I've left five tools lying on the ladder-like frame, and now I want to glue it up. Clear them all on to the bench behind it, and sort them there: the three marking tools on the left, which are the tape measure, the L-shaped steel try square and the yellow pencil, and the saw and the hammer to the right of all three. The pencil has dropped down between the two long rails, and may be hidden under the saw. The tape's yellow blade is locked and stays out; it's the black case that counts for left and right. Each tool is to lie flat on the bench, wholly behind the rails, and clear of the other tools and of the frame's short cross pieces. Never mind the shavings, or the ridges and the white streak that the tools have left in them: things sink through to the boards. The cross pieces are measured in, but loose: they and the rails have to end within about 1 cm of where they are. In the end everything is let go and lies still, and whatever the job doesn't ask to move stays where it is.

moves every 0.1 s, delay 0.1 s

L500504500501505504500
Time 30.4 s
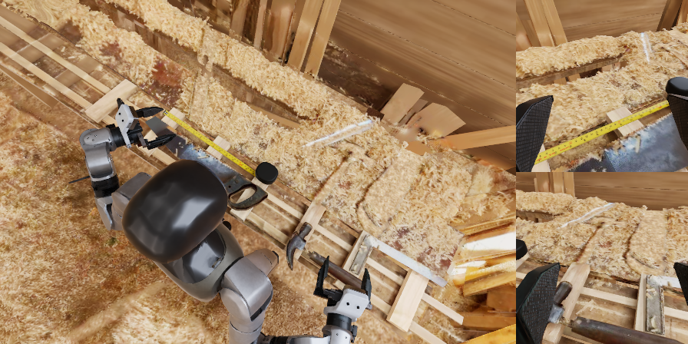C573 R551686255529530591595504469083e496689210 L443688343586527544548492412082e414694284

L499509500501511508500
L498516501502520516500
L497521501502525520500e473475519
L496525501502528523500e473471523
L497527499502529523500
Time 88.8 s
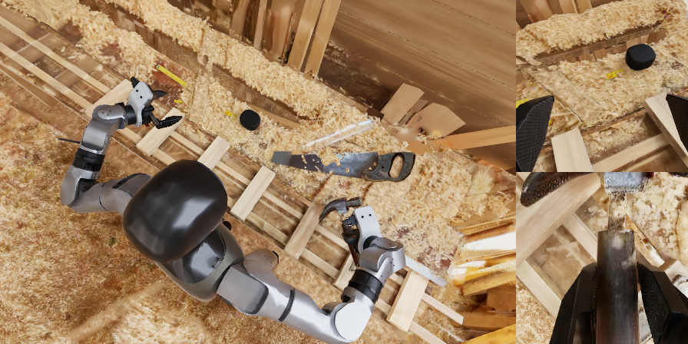C573 R564718277483591538598512514027e540665230 L444694359572550548556499417081e400677293

R536492524503538493490
R535492522504538494490
R535490521505538494490
R533489518506538494490
R532488516507538494490
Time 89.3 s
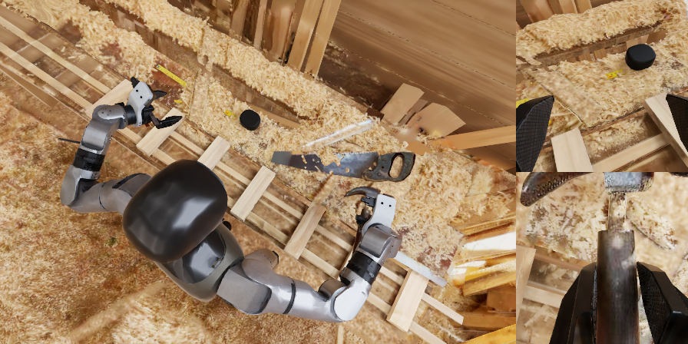C573 R574720285510591540593506465027e540670239 L444694359572550548556499417081e400677293

R530487514507537494490
R530486514507537494490
R529485511507537495490
R528485508508538495490
R527486504507538495490
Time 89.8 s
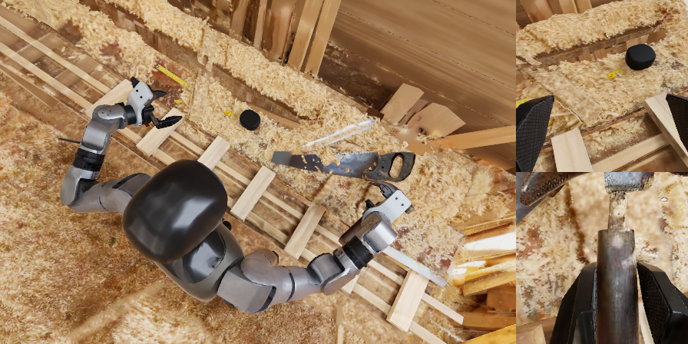C573 R582720290535588533557508419027e536679251 L444694359572550548556499417081e400677293

R527486501506538495490
R526488500506536496490
R524490500506533496490
R520495499504529496490
R517497500504525496490
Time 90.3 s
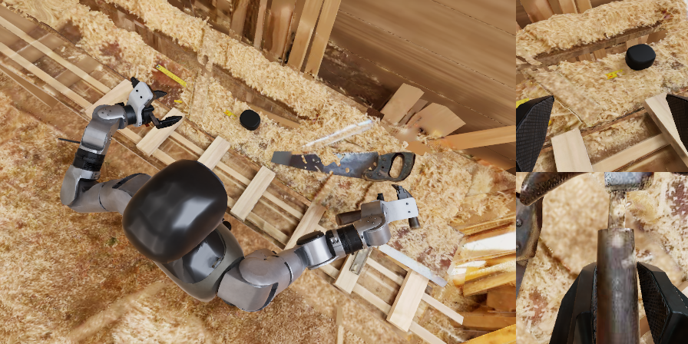C573 R588723289546587516511513401027e532681262 L444694359572550548556499417081e400677293

R516498500503523496490
R516498500503523496490
R514500501503519496490
R512503502502515495490
R510506501501508494490
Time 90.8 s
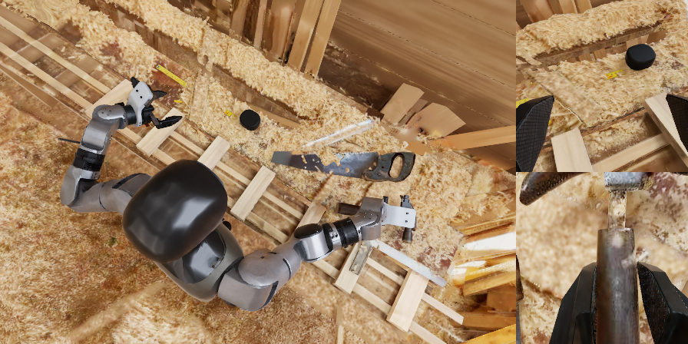C573 R589729287546589505481516403027e530681265 L444694359572550548556499417081e400677293

R509507503501503493490
R510502504501500493490
R509498504499499493490
R507495504498498495490
R507492504498498495490
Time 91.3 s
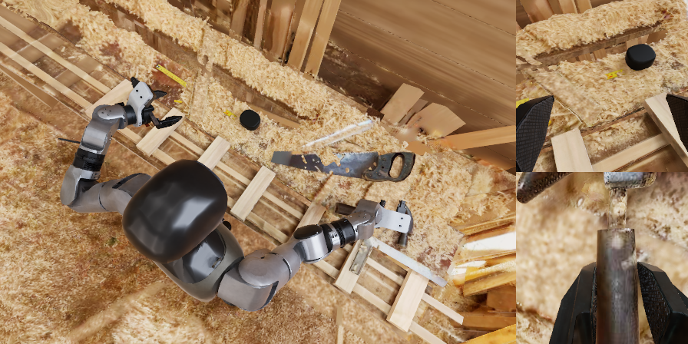C573 R589736286548588504474518405027e530682264 L444694359572550548556499417081e400677293

R507492504498497496490
R507491504499497496490
R506492504499497496490
R506491504499498495490
R506491504499498496490
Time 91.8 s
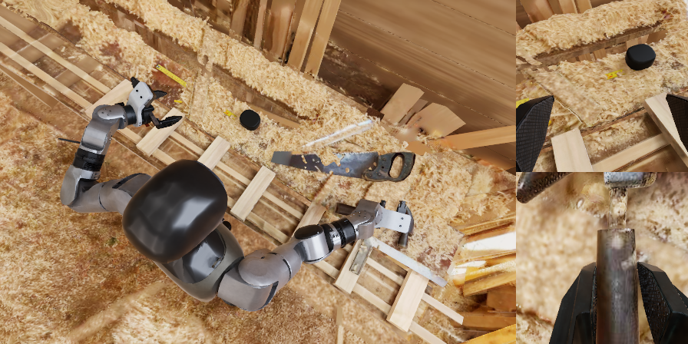C573 R590736286548588504475518405027e531681264 L444694359572550548556499417081e400677293

R506491504498498496490
R506492504498498496490
R506491504498498496490
R506491504499498496490
R506492504499498496490
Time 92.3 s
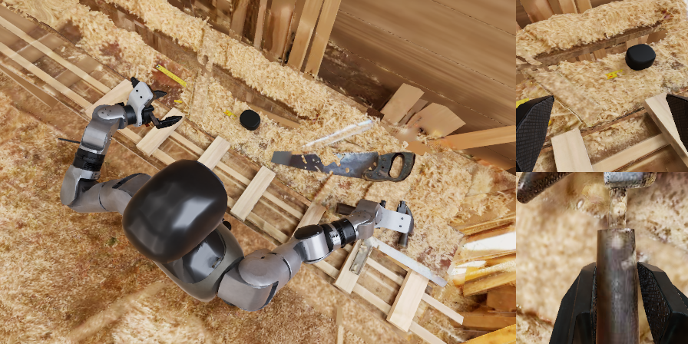C573 R590736286548588504475518405027e530681264 L444694359572550548556499417081e400677293

R506492504499498496490
R506491504498498496490
R506491504498498496490
R506492504498498496490
R506492504499497496490
R506491504499497496490
R506491504499497496490
R506491504498498496490
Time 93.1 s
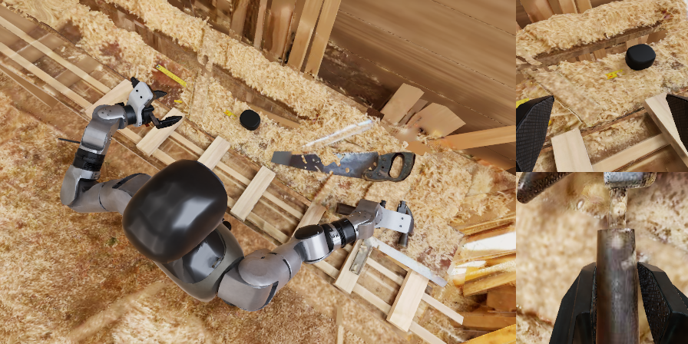C573 R590736286548588504475518405027e531681264 L444694359572550548556499417081e400677293

R506491504498498496490
R506492504498498496490
R505492504499498496523
R505491504499498496523
R506491504499498496520
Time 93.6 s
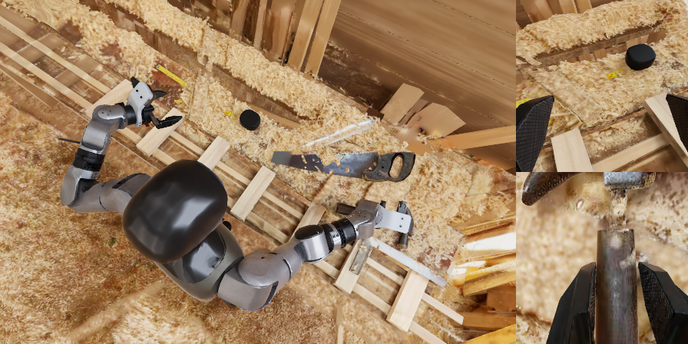C573 R590736286548587504474518405038e531681264 L444694359572550548556499417081e400677293

R505491506498497496500
R504492505498497497500
R505491505498497496500
R505491506499497496500
R505491506499497496500
R505491505498497496500
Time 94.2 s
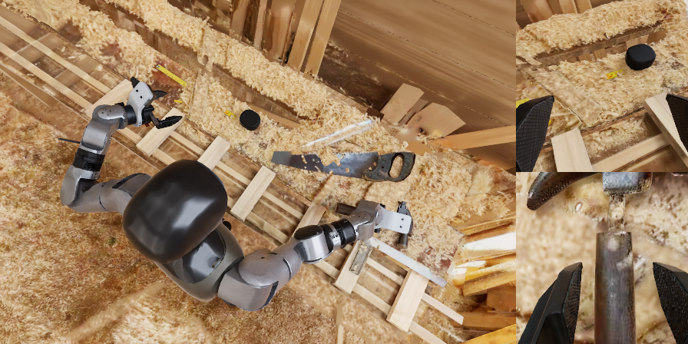C573 R590736286549587504475518405050e530682264 L444694359572550548556499417081e400677293

R504492505498497497500
R504492505498497497500
R504492505498498497500
R505491505498498496500
R505491505498498496500
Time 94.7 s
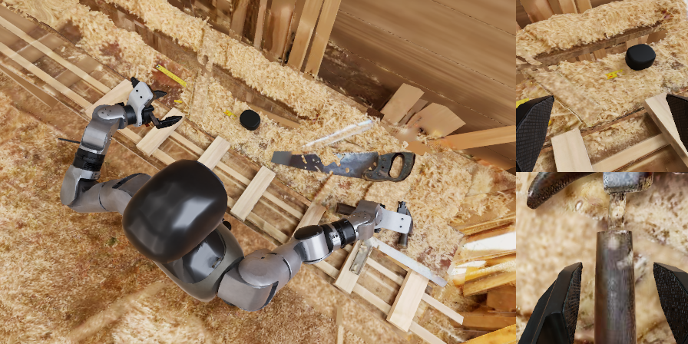C573 R590736286548587504475518405050e530682264 L444694359572550548556499417081e400677293

R505491505498498496500
R505491506499497496500
R505491506499497496500
R505491506499497496500
R504492506498497497500
R504492506498497497500
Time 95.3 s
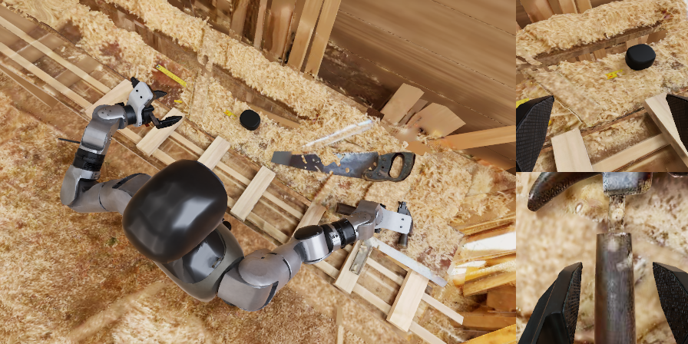C573 R590735286549587504475518405050e530682264 L444694359572550548556499417081e400677293

R503493505499498497500
R505493503499499497500
R505492503499499497500
R503494503499498498500
R505493503499499497500
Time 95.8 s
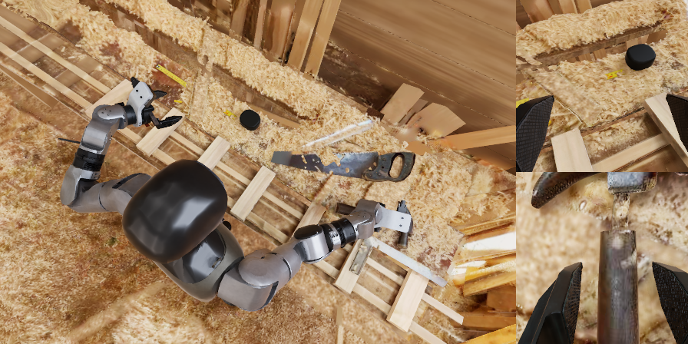C573 R590735287549587504476518405050e530682264 L444694359572550548556499417081e400677293

R504493503499499497500
R503494503499499497500
R504493503499499497500
R503494503499498498500
R503495503498498498500
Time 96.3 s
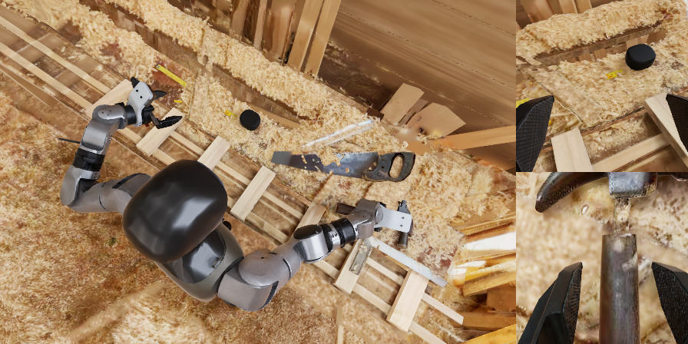C573 R590735287550587504475518405050e530682264 L444694359572550548556499417081e400677293

R503495503498498498500
R504494502499499498500
R506492503499499497500
R506492503499499497500
R505492503499499497500
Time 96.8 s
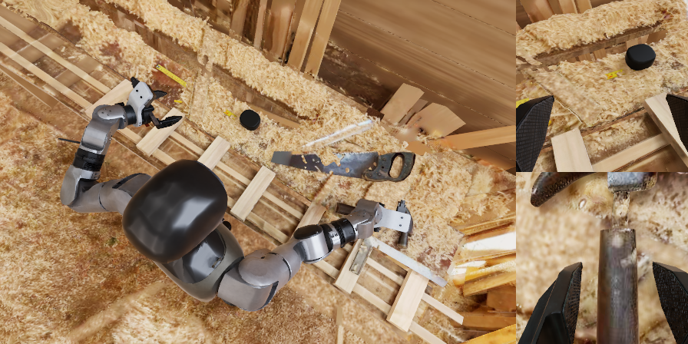C573 R590736287549587504476518405050e530682264 L444694359572550548556499417081e400677293

R505492503499499497500
R505492503499499497500
R504494503499498497500
R504494503499498497500
R504486503499498497500
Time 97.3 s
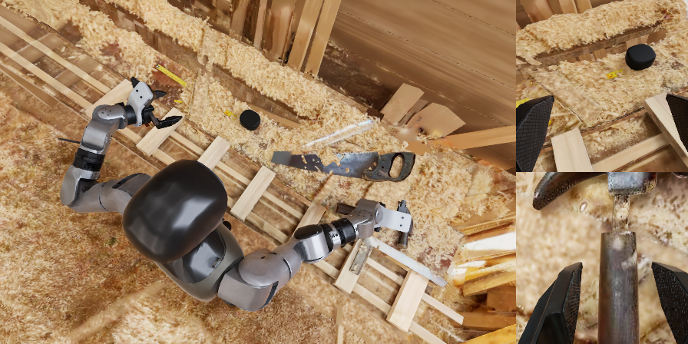C573 R590735287550587504476518405050e530682264 L444694359572550548556499417081e400677293

R503480503
R503467500498500498500
R502458497498502499500
R500457481492508500500
R500460468487513500500
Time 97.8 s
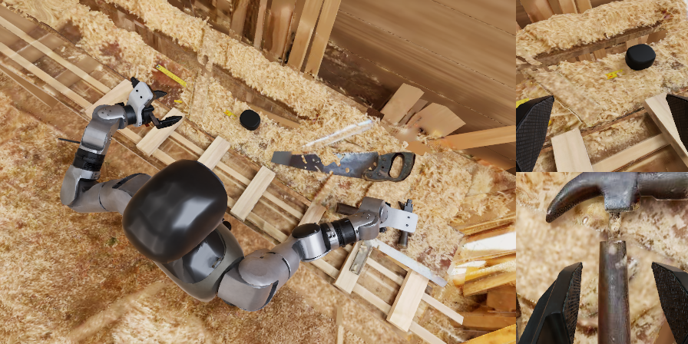C573 R591724283549587498472514405050e529682265 L444694359572550548556499417081e400677293

R499477456483517501500
R498491452482519502500
R499502461484515501500
R501507468487512500500
R502504484492505499500
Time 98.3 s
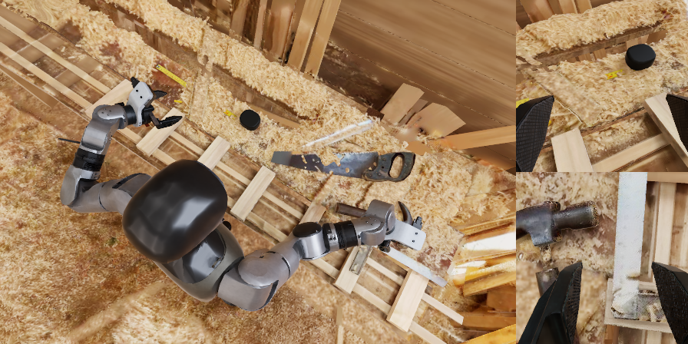C573 R589721268542586471452494413050e529682266 L444694359572550548556499417081e400677293

R503499493496502498500
R504495498497500498500
R504494499498500498500
R504494499498499498500
R505493500498499497500
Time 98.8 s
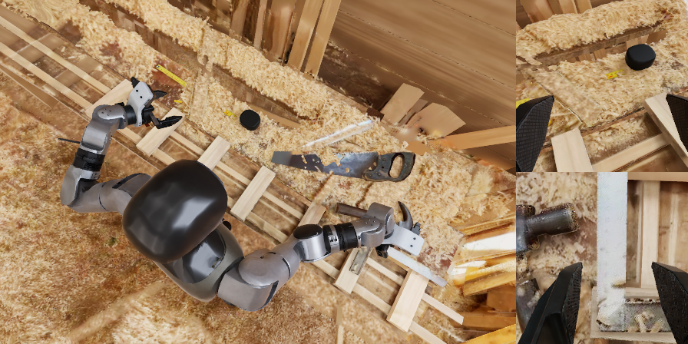C573 R589724265540585466448490415050e530682265 L444694359572550548556499417081e400677293

R505492500498499497500
R504493500498499497500
R504493500498499497500
R504493500498499498500
R503494502498499498500
R503494502498499498500
R504493502498499498500
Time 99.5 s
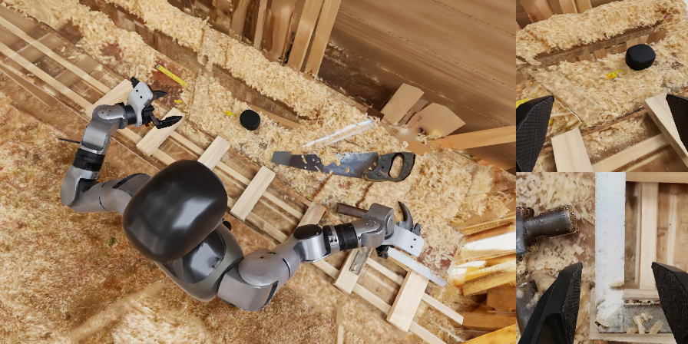C573 R589723264540585466448490415050e530682264 L444694359572550548556499417081e400677293

R504493502498499498500
R504493502498499498500
R505492501498499497500
R505492501498499497500
R505491501498499497500
R505492501498499497500
R505492501498499497500
R505492501498499497500
R505492501498499497500
R505492501498499497500
R504493501499500497500
